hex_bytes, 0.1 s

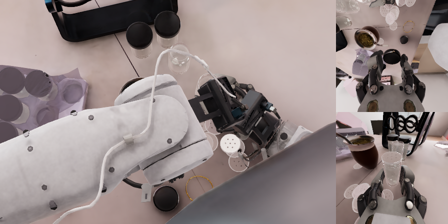R 70 931 189, -80 7 59, 59 -1 81, 42. L -9 792 65, 0 100 -1, 45 0 -89, 45. Camera 978, 0 99 15, 100 0 0

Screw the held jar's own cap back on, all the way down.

800800800800800800C8490577F8478077EC6E4C00
